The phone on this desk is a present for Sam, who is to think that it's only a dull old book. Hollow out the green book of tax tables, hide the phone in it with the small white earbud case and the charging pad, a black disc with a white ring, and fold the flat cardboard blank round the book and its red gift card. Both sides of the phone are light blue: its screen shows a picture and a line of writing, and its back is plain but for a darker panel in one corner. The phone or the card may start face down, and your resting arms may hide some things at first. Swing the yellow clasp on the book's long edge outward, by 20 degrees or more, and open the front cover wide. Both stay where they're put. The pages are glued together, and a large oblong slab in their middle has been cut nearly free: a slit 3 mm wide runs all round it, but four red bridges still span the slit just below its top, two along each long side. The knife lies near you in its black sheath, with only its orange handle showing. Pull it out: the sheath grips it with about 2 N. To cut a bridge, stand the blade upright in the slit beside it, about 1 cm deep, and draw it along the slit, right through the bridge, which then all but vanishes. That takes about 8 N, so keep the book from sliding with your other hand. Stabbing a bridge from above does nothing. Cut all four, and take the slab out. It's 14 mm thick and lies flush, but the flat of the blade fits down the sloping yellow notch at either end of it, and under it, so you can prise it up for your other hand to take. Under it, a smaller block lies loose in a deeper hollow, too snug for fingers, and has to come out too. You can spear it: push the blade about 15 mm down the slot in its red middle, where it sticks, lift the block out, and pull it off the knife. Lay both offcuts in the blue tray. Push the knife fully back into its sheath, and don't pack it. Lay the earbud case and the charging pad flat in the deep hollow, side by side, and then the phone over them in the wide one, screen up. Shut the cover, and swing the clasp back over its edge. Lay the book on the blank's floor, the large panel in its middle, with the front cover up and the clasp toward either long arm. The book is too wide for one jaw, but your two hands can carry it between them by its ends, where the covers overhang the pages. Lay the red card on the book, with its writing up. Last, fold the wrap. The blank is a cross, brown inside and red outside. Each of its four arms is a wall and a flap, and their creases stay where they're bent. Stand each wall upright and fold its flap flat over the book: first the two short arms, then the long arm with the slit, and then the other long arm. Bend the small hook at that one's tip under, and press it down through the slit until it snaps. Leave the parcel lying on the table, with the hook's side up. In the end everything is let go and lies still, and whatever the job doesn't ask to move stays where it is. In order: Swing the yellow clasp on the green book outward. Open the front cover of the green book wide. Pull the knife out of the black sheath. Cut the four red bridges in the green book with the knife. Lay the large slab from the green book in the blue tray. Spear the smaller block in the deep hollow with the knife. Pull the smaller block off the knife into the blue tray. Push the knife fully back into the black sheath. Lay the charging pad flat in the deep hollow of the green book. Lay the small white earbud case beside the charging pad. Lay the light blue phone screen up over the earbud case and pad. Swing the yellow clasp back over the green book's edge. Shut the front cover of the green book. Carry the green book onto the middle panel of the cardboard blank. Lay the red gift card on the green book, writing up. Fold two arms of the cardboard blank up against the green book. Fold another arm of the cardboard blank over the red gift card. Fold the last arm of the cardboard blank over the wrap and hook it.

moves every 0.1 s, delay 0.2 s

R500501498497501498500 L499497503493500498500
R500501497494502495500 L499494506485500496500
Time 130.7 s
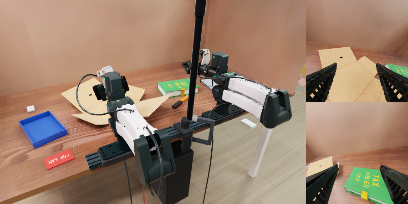C530 R547596512437499578576521562088 L452596460470507595593478530089

R501494496494503494494 L498485508481499495500
R503481496496504495494 L498473509484499498500
R504477497497505496494 L496472509484499499500
R505480498497505495500 L495474508483499498500
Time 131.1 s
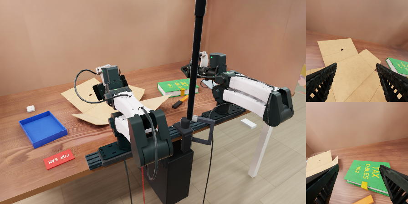C530 R546602510437515577578522559083 L452598462472532591591477536089

R505481498496506495500 L495474509483499498500
R505481498496506495500 L496473511484499499500
R504480499496506496495 L497473511484500499500
R505481500496507496495 L496474511484499498500
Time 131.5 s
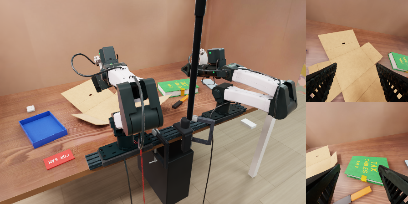C530 R547602507441530575581519555079 L451595465476560577589481542089

R504482499495507496494 L496473512484499498500
R504482499495507497500 L496474513484499498500
R504481500495507497500 L496474513485499497500
R504481501495507497500 L495475513485499497500
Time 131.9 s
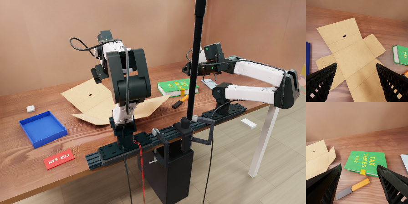C530 R547602505446541574584516552072 L451593467480578560588487546089

R502481500495506497495 L496477513484499497500
R501481500495506498495 L497477514484499497500
R501482500495506498495 L497478514484499496500
R501482500495506498500 L497479515485499496500
